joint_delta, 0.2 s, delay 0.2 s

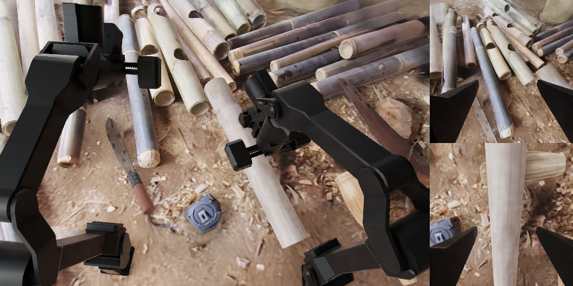R joints 30 84 67 -63 1 2, 246 -88 131, 15 8 -99, 47 -88 0, 86. L joints 1 69 73 -44 1 -1, 348 230 286, 76 -1 -64, 0 -100 2, 86. Camera -112 -13 726, 54 6 -84, 10 -100 0

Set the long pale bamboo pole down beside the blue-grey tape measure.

R498518472541501493500 L500500500500500500501
